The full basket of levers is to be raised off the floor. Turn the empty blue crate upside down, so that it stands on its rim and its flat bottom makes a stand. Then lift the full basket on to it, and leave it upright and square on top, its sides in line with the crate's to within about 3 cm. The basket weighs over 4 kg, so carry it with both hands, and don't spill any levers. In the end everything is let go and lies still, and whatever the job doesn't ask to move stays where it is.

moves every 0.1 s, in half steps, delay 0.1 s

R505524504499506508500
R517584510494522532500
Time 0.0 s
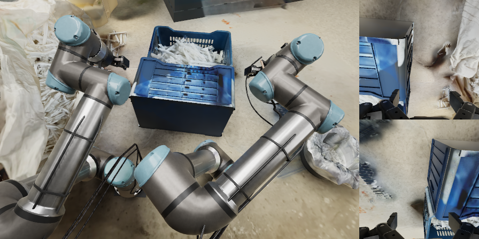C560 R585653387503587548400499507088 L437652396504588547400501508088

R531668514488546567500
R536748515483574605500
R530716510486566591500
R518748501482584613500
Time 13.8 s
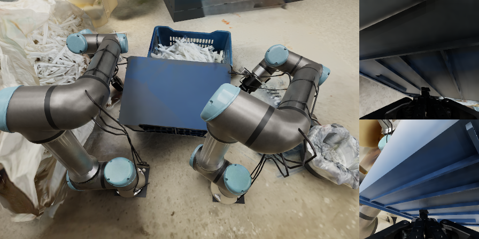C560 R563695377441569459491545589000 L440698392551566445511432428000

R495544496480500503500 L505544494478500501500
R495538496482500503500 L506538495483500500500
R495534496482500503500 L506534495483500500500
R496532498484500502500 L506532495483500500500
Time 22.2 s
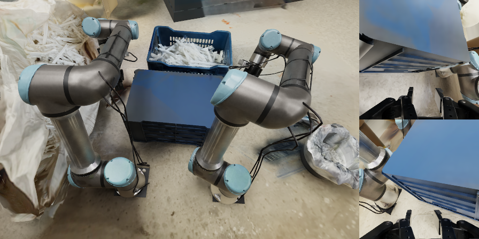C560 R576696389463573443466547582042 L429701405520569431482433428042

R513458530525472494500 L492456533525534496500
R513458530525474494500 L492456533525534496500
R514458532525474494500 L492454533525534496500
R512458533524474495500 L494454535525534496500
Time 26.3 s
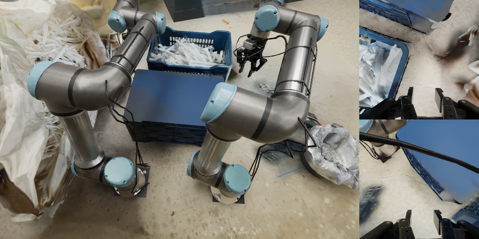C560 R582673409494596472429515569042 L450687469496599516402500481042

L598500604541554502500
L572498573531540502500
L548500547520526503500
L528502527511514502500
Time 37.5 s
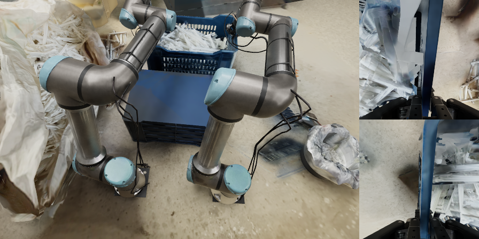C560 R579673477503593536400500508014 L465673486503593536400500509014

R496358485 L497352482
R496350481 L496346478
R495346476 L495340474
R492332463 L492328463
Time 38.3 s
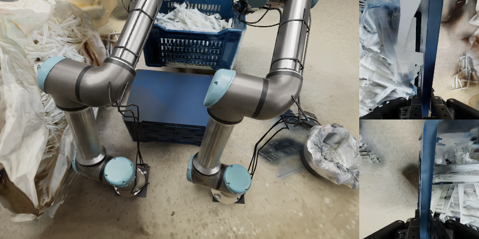C560 R578641471503593536400500509014 L463642481503593536400499509014

R480370407 L480364407
R478382397 L478376397
R482412419 L480408417
R487440442 L486434441
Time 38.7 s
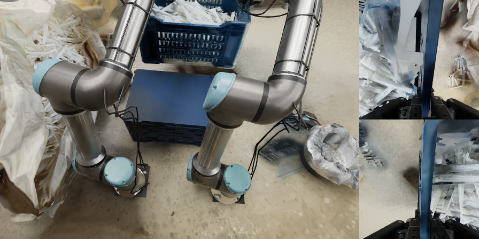C560 R576625461503593536400500509014 L461626471503593536400499509014

R492462466 L491456464
R497476482 L496470481
R498482491 L497478490
R499486496 L500482493
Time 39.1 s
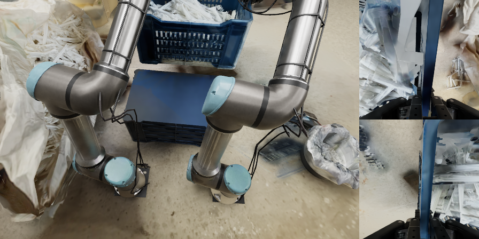C560 R575621456503593536400500508014 L460621466503593536400500509014

R499488498 L499484496
R500492500 L500488497
R500494500 L500492500
hold
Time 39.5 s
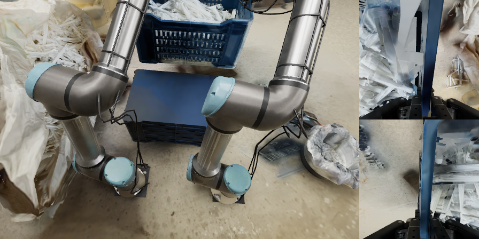C560 R575619455503593537400500508014 L460619464503593537400500508014

hold
hold
L501504502
L501504502
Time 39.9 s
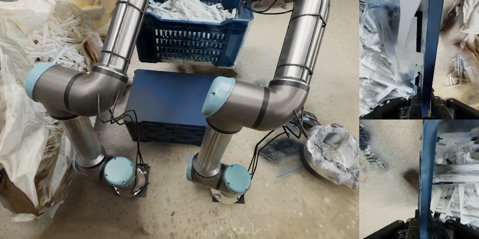C560 R575618455503593537400500508014 L460618465503593538400500508014

L500504500
R497504490 L497504490
R495504476 L495506476
R492504466 L492506466
R490502457 L490502457
R490500457 L490500457
R490502457 L491500454
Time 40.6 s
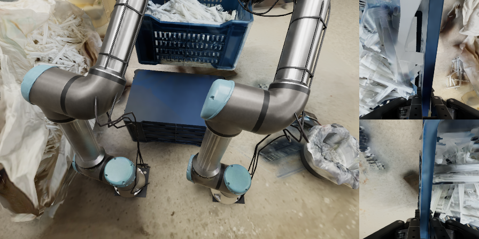C560 R574619452503593537400500508014 L459619461503593537400500508014

R491502454 L491500454
R490502453 L490502453
R488504451 L488502451
R488504451 L490502450
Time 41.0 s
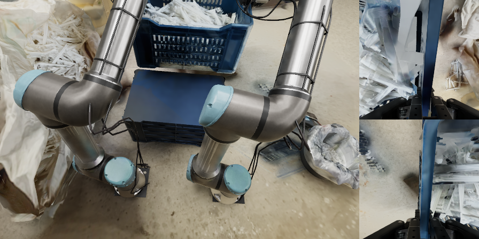C560 R573619446503593537400500508014 L458619456503593537400500508014

R490504453 L490502453
R490504453 L490502453
R490504453 L490502453
R490506453 L488504451
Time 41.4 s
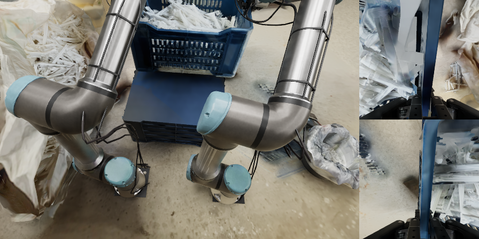C560 R572619441503593537400500508014 L457619451503593537400500508014

R490506453 L488504451
R488506451 L488504451
R488506451 L488504451
R488506451 L488506451
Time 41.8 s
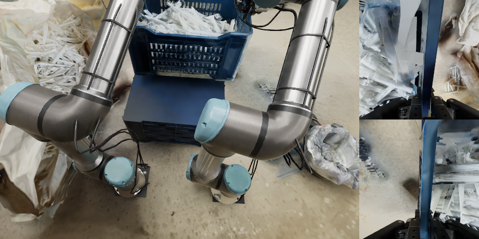C560 R570620435503593537400500508014 L456620445503593537400500508014

R488508451 L488506451
R488508451 L488508451
R488510451 L488508451
R488510451 L488508451
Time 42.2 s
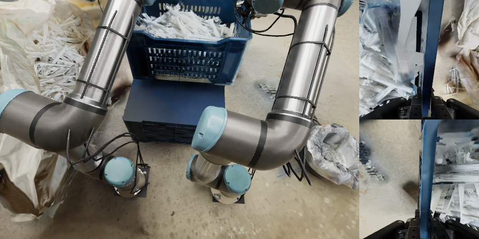C560 R569620429503593537400500508014 L455621439503593537400500509014

R488510451 L490508450
R490510453 L490508450
R490510453 L490508450
R492508463 L491506462
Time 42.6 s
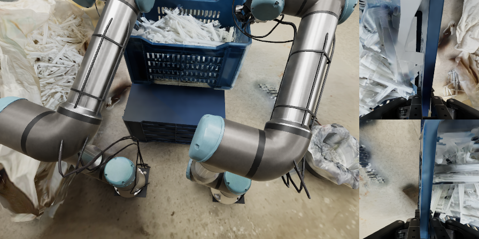C560 R568621424503593537400500508014 L453621433503593537400500508014

R491510462 L491508462
R491512462 L491508462
R489512458 L492510459
R489514456 L489512456
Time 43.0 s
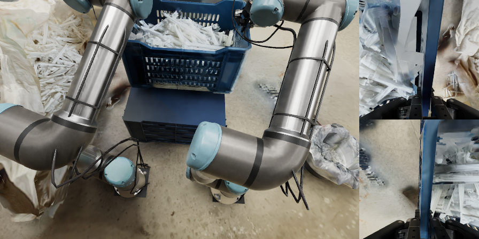C560 R567622419503593537400500508014 L452622429503593537400500508014

R488514454 L491512454
R490514453 L490512453
R490514453 L490512453
R491512464 L492510463
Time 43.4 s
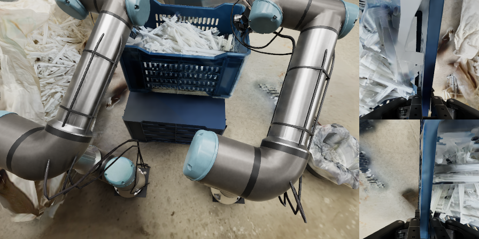C560 R566623413503593537400500509014 L451624423503593537400500508014

R491512464 L492510463
R490514463 L491512462
R490516460 L492514459
R489518456 L489516456
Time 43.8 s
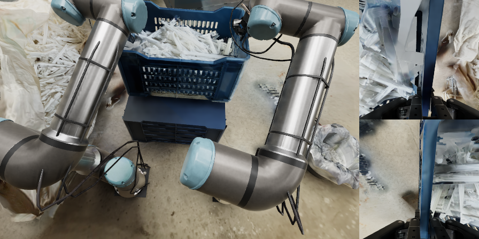C560 R565624409504593537400500508014 L450625419503593537400500508014

R488518454 L491516454
R490518453 L491516454
R490520453 L490516453
R491516464 L492514463
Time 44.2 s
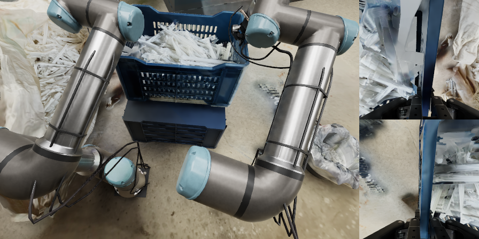C560 R564626404504593538400500509014 L449626414503593537400500508014

R491518464 L492516463
R491518464 L492518463
R490520460 L491520462
R489522458 L490520457
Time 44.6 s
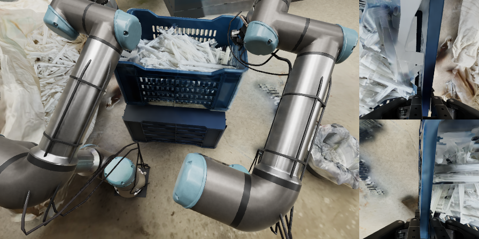C560 R563628399504593538400500508014 L448628409503593538400500508014

R489524456 L489522456
R489524456 L490522457
R489524458 L490520457
R490522460 L491520462
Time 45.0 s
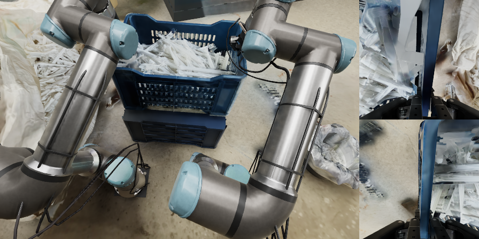C560 R562630394504593538400500509014 L447630404503593538400500508014

R491522464 L492520466
R492520469 L492518469
R491520472 L494518472
R494518475 L494516475
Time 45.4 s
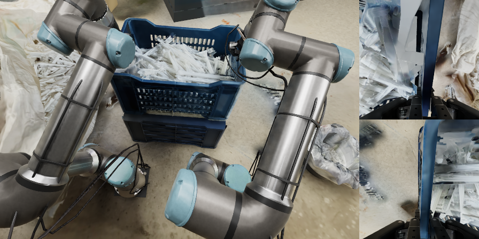C560 R561632390504593538400500509014 L446632400503593538400500508014

R493518478 L495516476
R494516479 L494514479
R494516482 L496514481
R495514484 L496512485
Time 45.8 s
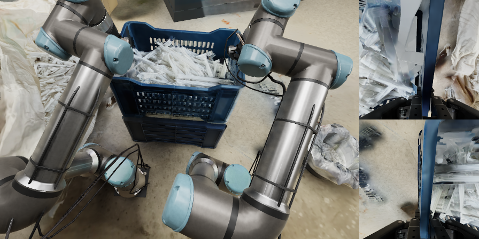C560 R560634387504593538400500509014 L446634397503593538400500508014

R496514488 L498512487
R497514492 L498514491
R498516494 L498514494
R498516497 L499514496
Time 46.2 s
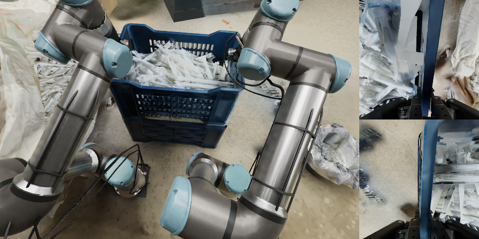C560 R560635385504593537400500509014 L445635396503593538400500508014

R498514497 L500512497
R499510498 L500510497
R499510498 L500510497
R499510498 L500510497
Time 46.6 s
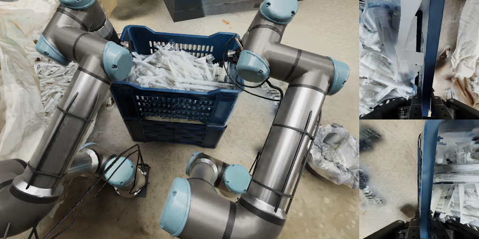C560 R560636385504593537400500509014 L445636395503593537400500508014

R499510498 L500510497
R499512498 L500510497
R499512498 L499510498
R499510498 L499508498
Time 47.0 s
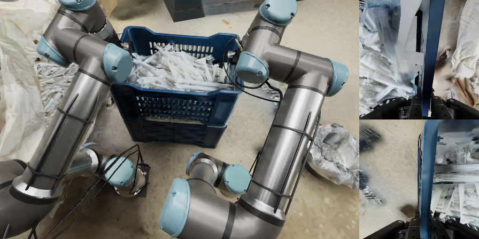C560 R560637385504593537400500509014 L445637395503593537400500508014

R499510498 L499508498
R499510498 L499508498
R499510498 L500510497
R499512498 L500510497
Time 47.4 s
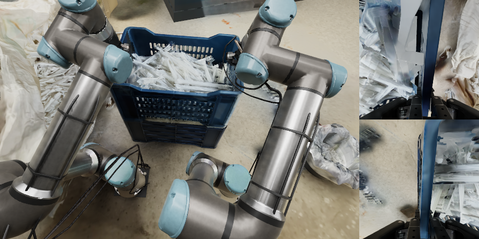C560 R560638385503593537400500508014 L445638395503593537400500508014

R499510498 L500510497
R500510500 L502508499
R500506500 L500506500
R498506501
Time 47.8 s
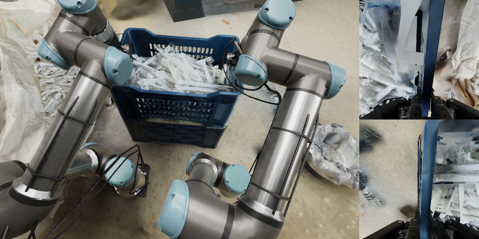C560 R560639384503593537400500508014 L445639395503593537400500508014

R498504501
R498504501
R498504501
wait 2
R499506498 L499504498
R499508498 L499506498
R499508498 L499506498
R499508498 L499506498
R499506498498502501528 L500504500498502501528
R497506500498502501528 L500504500498502501528
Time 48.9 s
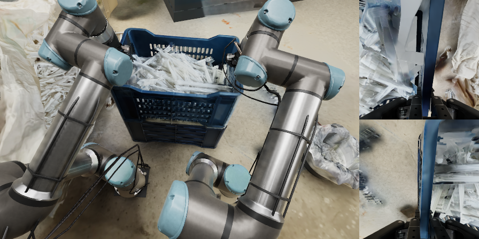C560 R560639384504593538400500508014 L445639395503593538400500508014

R498506501498502501528 L500504500498502501528
R498504501498502501528 L500504500498500501528
R499506498498500501525 L499504498498500501517
R499506498498500501510 L499504498
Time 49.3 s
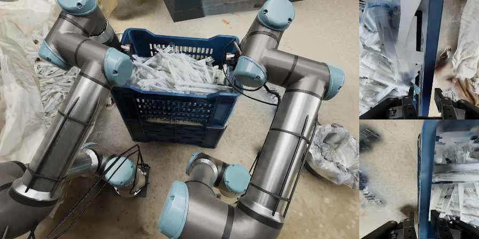C560 R560639384504592538400500509037 L445639395503593538400500509041

R502506499
R502506499
R502506499
R500504500
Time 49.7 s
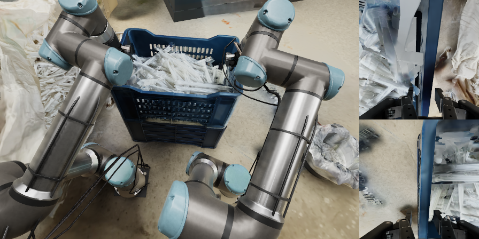C560 R560639384503593538400500509042 L445640394503593537400500509042

hold
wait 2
R499472496 L501474494
R499444488 L500446490
R500406483 L498408484
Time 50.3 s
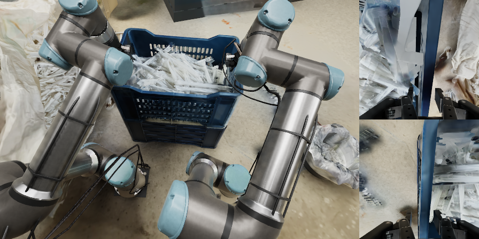C560 R560640384503593537400500509042 L445640394503593537400500509042

R502376479 L494378479
R516358475 L480358477
R528346474 L466348478
R545352474 L450352480
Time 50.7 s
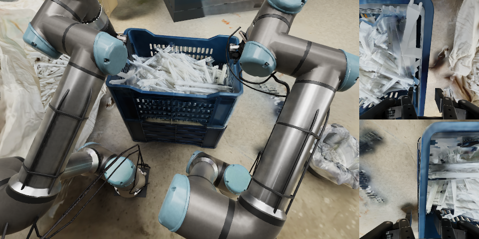C560 R560626382503593537400500509042 L444626392503593537400500509042

R556358475 L438360481
R547396480 L449398486
R534430485 L464432489
R518460491 L480462493
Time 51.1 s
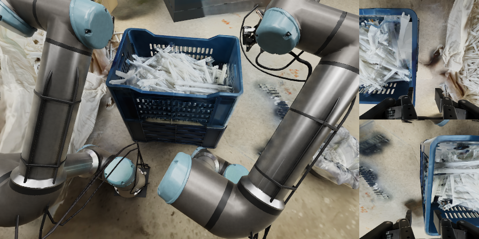C560 R566610379503593537400500509042 L438610390503593537400500509042

R509480496 L489480496
R503490498 L494490499
R502494499 L497494500
hold
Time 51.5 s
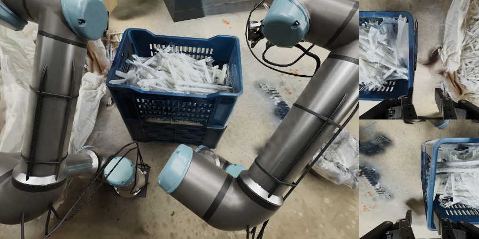C560 R567606378503593537400500509042 L436607390503593537400500509042

hold
hold
hold
hold
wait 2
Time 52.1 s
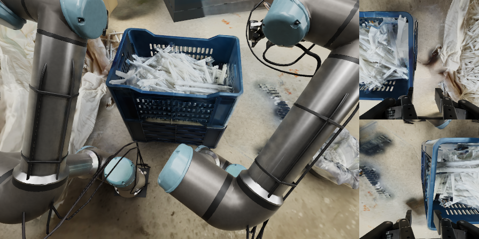C560 R568606378503593537400500509042 L436606390503593537400500509042

hold
hold
hold
hold
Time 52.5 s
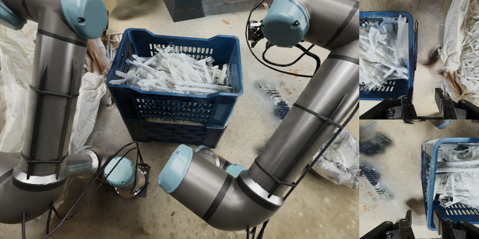C560 R567606378503593537400500509042 L436606390503593537400500509042

hold
hold
hold
hold
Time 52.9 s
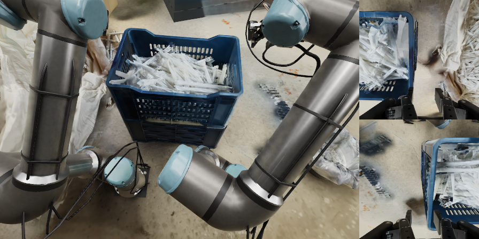C560 R567606378503593537400500509042 L436606390503593537400500509042

hold
hold
hold
hold
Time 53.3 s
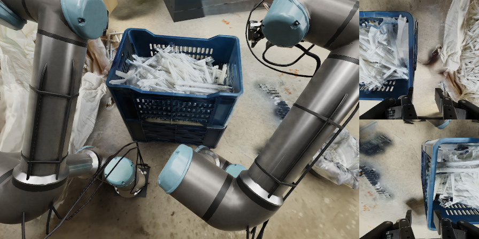C560 R567606378503593537400500509042 L436606390503593537400500509042

done
